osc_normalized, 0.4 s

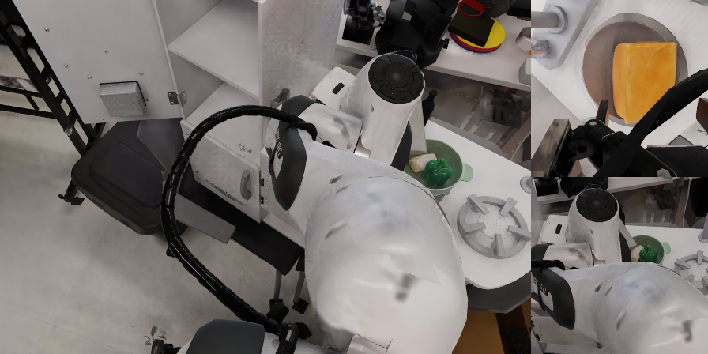R 697 -234 353, 36 0 -93, -93 -3 -36, 81. Camera 199 -70 1064, 51 -1 -86, -2 -100 0

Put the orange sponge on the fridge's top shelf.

[0.071, 0.000, -0.181, 0.000, 0.000, 0.000, -0.84]
